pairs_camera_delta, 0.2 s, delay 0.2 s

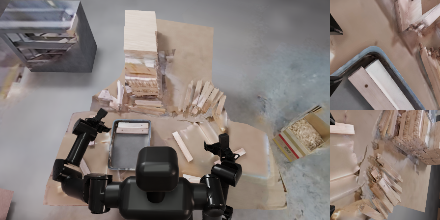R 289 177 1240, -24 -43 87, 96 -23 15, 107. L -419 120 1446, 28 11 95, 77 56 -29, 64. Camera 1428, 1 -48 -88

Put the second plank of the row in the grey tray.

L: position x=-43 y=+2 z=+0 rotation rx=-2.0 ry=-9.0 rz=-14.4 grip=+1
